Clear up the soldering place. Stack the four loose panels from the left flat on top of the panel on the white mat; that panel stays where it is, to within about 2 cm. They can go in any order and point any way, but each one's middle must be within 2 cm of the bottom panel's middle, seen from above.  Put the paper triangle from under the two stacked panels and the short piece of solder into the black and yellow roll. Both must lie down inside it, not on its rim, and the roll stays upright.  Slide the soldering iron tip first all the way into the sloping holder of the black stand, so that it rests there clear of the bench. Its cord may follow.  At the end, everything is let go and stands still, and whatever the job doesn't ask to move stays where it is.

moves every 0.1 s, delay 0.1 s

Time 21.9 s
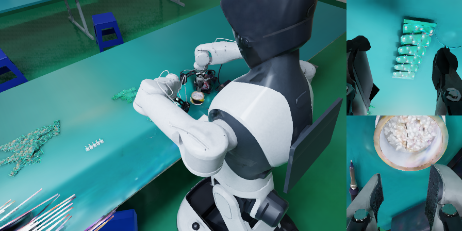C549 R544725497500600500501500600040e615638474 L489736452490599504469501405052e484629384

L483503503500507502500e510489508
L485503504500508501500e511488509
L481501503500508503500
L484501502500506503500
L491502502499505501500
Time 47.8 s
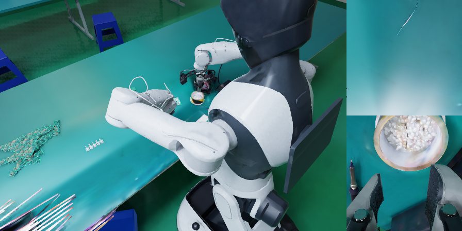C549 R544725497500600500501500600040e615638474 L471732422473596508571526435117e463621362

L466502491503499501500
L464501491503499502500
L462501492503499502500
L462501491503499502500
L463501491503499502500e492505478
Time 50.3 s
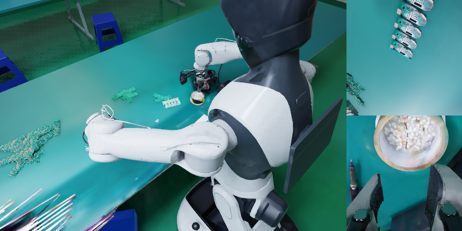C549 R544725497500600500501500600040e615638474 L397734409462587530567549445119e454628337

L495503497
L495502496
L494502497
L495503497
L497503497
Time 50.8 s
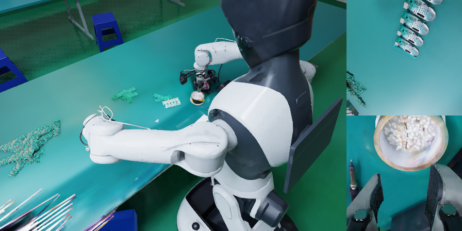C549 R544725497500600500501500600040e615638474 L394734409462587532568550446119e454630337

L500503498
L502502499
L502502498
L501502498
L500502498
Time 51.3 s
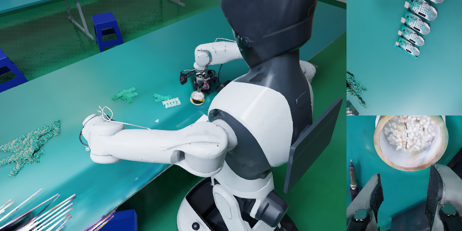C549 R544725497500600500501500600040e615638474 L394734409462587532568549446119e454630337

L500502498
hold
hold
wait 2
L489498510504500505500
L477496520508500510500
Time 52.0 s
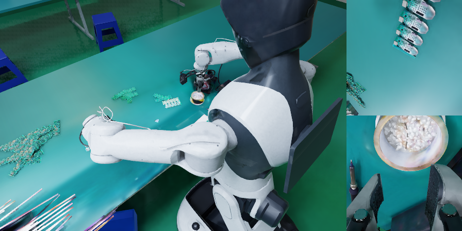C549 R544725497500600500501500600040e615638474 L391734410458584535565555448119e455632339

L477497522508500510500
L478498520507500509500
L480498519507500508500
L483498516506500507500
L487502512505500506500
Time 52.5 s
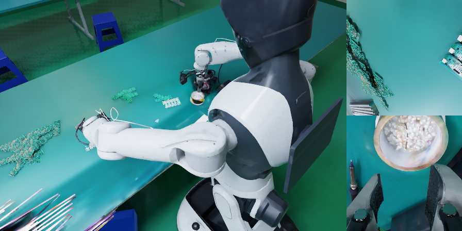C549 R544725497500600500501500600040e615638474 L381732419447573544557569454119e457638344

L490506509504500504500
L493508507502500503500
L494505506502499503500
L495503505
L498504503
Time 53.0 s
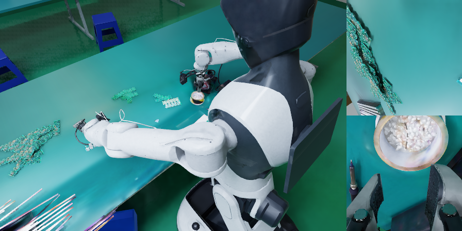C549 R544725497500600500501500600040e615638474 L377735423443568547553574458119e461645349

L499505501
L501504501
L501503501
L500503502
L501504502
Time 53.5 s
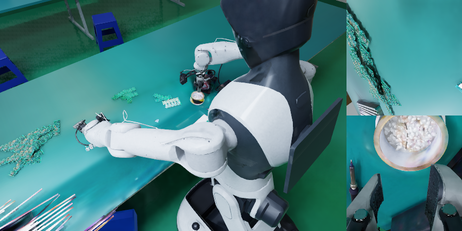C549 R544725497500600500501500600040e615638474 L377737423443567547553574458119e463648351

L501504501
L501503500
L502503500
L502502500
L502502500
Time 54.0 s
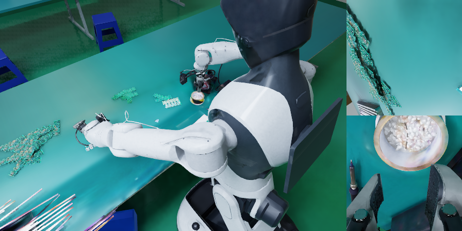C549 R544725497500600500501500600040e615638474 L376737423442567547553574459119e463649352

L502502500
L502502500
L502502500
L502502500
L502502500
L501502500
L501502500
L502502500
L502501500
L502501500
L501501500
L501501501
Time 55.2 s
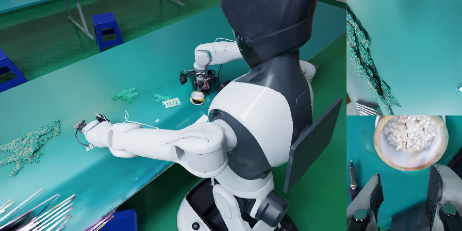C549 R544725497500600500501500600040e615638474 L377737423442567547553574459119e463649352

hold
hold
hold
L505502497
L508503494
L511503492
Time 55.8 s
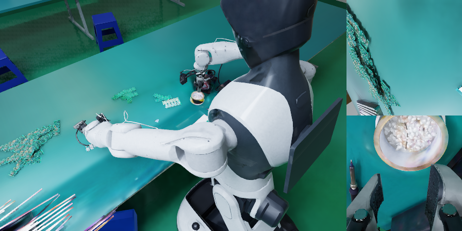C549 R544725497500600500501500600040e615638474 L378737422442567547552575459119e462647350

L512503491
L512503491
L512504490
L511504490
L512504489
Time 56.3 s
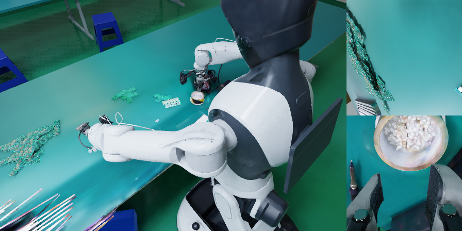C549 R544725497500600500501500600040e615638474 L382737419442566547552575459118e458642344

L512504489
L512504489
L511504488
L511504488
L512505488
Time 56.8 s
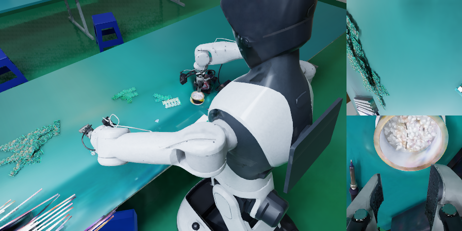C549 R544725497500600500501500600040e615638474 L388737415442566548552575459118e456639338

L512505488
L512505487
L512506487
L511500487
L510494487e497492481
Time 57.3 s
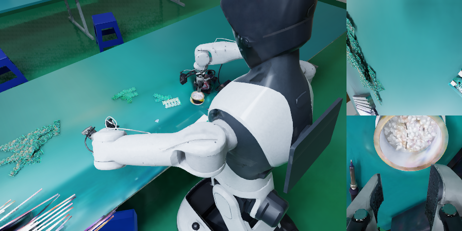C549 R544725497500600500501500600040e615638474 L392737412443567548553575459118e455636334

L500500500500500500500
L500500500500500500500
L495504505
L491502505
L488502505
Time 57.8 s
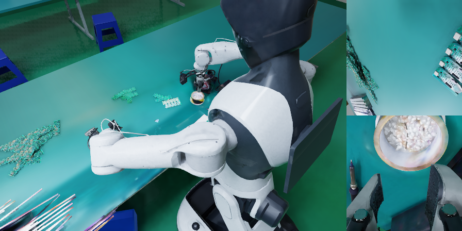C549 R544725497500600500501500600040e615638474 L395737411445569547553573457121e454635331

L491500501
L482505503501498504500
L483504502501498504500
L472508504501497505500
L476504501500497504500
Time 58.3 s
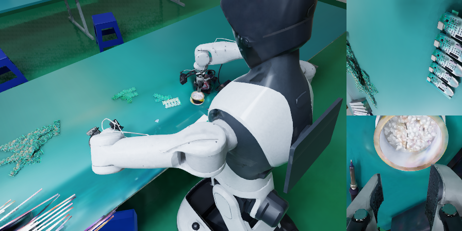C549 R544725497500600500501500600040e615638474 L402738411449571549555570455121e455636332

L461508504501495507500
L478508498500497504500e504511513
L497508494
L501508492
L499509492
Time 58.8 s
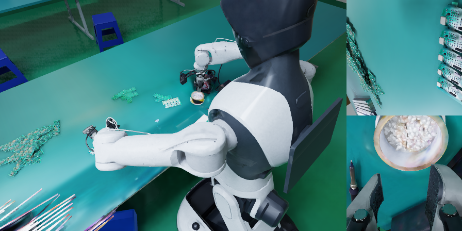C549 R544725497500600500501500600040e615638474 L392737415444566549552575459120e455638335

L499508493
L496510490497499501500e501504503
L497508491e501502502
L491511488497498502500e502505504
L494508489497499501500
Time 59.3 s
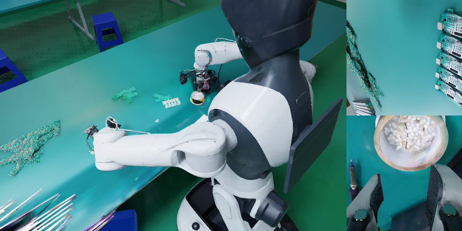C549 R544725497500600500501500600040e615638474 L394737416445567550553574458120e455638336

L490509487497498502500e501505502
L491509486497498501500e501504501
L491508488498498501500
L498508488
L499508489497499500500
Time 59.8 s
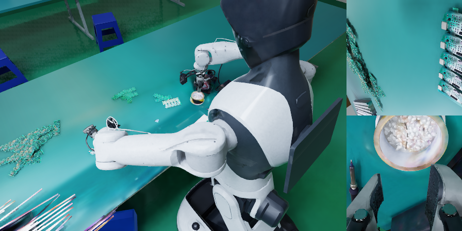C549 R544725497500600500501500600040e615638474 L392737416444566550552575459120e456638336

L499508489497499500500
L494500489496497499500
L490492490495496498500
L477492494494493495500
L467492500494491494500
L472490505497494498500
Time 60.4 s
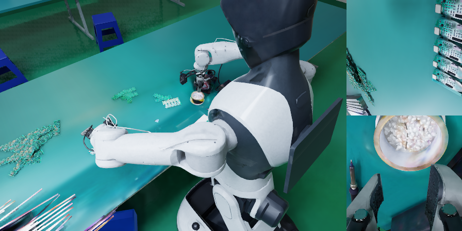C549 R544725497500600500501500600040e615638474 L386738413447576537562565456119e457639340

L477495504499495499500
L479501501498494498500
L479500502498495499500
L482499503498496499500
L484499500499496499500
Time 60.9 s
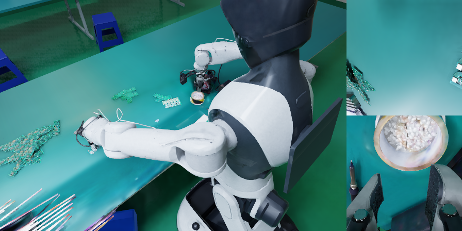C549 R544725497500600500501500600040e615638474 L380740414449580531568559457121e461644349

L486498499499497500500
L490500498
L492502497500498502500
L500500500500500500500
L500500500
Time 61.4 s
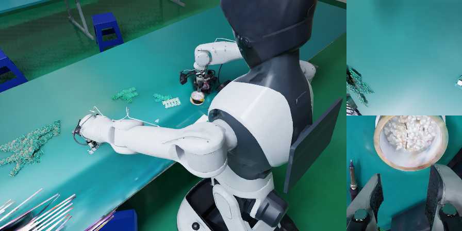C549 R544725497500600500501500600040e615638474 L379740415451582530570557457120e464648355

L497495499
L497494499
L497495500e498497499
L495495500
L495495500
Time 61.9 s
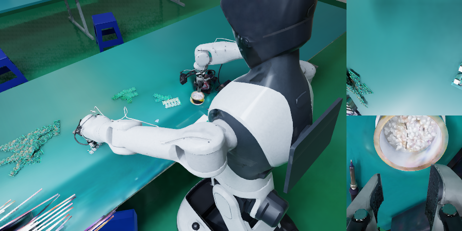C549 R544725497500600500501500600040e615638474 L379740415452582529570557457120e463646353

L495495500
L495495500
L500496499
L506497498
L511499498
L512499499
L511498497
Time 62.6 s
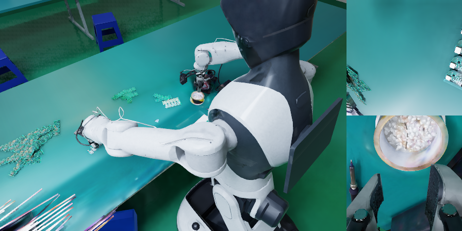C549 R544725497500600500501500600040e615638474 L383740414450582529570558457120e460642349

L511498495
L510498495
L509499495
L509498494
L509498493
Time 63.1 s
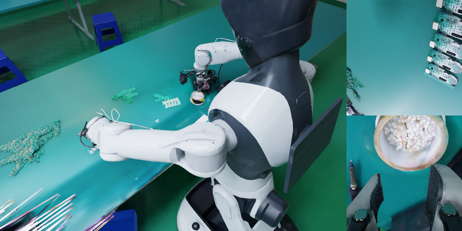C549 R544725497500600500501500600040e615638474 L388740411451582529570557457120e457638343

L509498494
L510498495
L509496495
L507493495
L509489494498499495490
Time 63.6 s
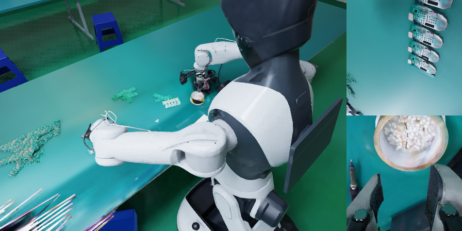C549 R544725497500600500501500600040e615638474 L394739407452583528571556457119e455635338

L513487493495499491490
L515489493493500487476
L518495493492500484482e500497501
L516497491491500484473e501501505
L515498493492500485482
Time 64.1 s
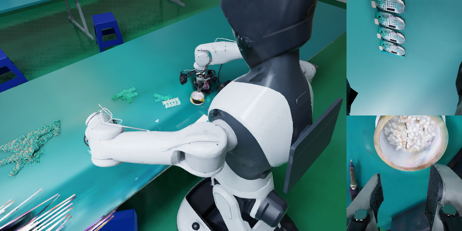C549 R544725497500600500501500600040e615638474 L404737401477596514582527450084e455632337

L508499495495500491489
L506499497496499493481
L508499495495499492483
L507499497495500493489
L505500497496500495500
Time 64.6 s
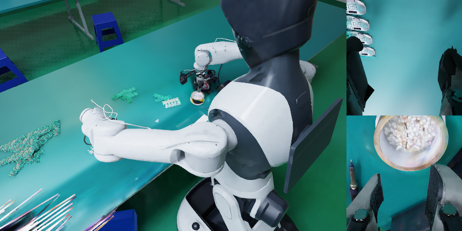C549 R544725497500600500501500600040e615638474 L408737399490599506585511449062e455632341

L505500498497500496500
L504500497498500496492
L504500497498500496492
L504500498498499495494
L504500499498500496500
